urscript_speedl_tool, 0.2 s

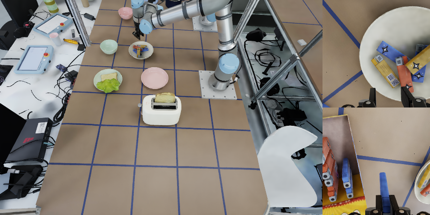R -72 836 1318, -27 92 -29, 24 -23 -95, 12. L -112 874 1109, 0 97 23, -61 18 -77, 38. Camera 999, 5 87 49, 100 -5 0

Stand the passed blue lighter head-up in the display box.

speedl(in_tool([0.016, -0.029, -0.016, 0.15, 0.07, -0.13]), a=5) # right
rq_move(255) # right
speedl(in_tool([-0.002, 0.000, -0.001, -0.11, 0.12, 0.70]), a=5) # left
rq_move(145) # left
